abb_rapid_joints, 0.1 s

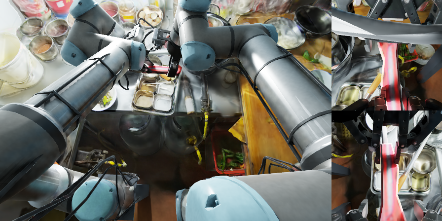R joints 97 -88 109 -116 -81 -257, 480 14 378, 6 17 -98, 99 -11 4, 77. L joints 78 -84 114 -124 -123 -96, 485 102 364, -6 -55 -84, -99 12 0, 30. Camera 48 16 988, 38 2 -93, 3 -100 -1
T_ROB_R: MoveAbsJ [96.7,-87.6,109.3,-116.4,-80.5,-256.9], vmax, fine, tool0;
T_ROB_R: g_MoveTo 76.8;
T_ROB_L: MoveAbsJ [78.0,-83.8,114.1,-123.9,-123.0,-96.5], vmax, fine, tool0;
T_ROB_L: g_MoveTo 29.9;

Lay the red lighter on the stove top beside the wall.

T_ROB_R: MoveAbsJ [84.0,-97.9,113.1,-110.6,-73.9,-258.9], vmax, fine, tool0;
T_ROB_R: g_MoveTo 76.2;
T_ROB_L: g_MoveTo 0.0;
